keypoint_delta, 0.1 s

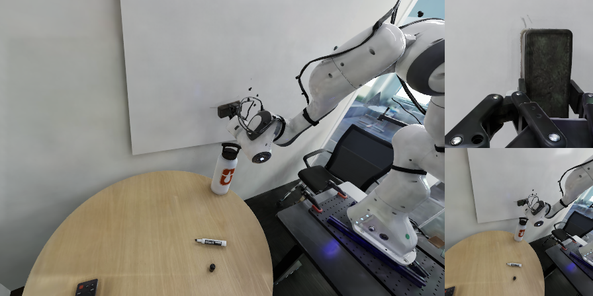R 107 307 817, -30 -7 95, 21 97 14, 48. Camera 671, 12 54 83, 98 -21 0

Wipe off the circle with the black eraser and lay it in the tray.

R522488519528573515518494496
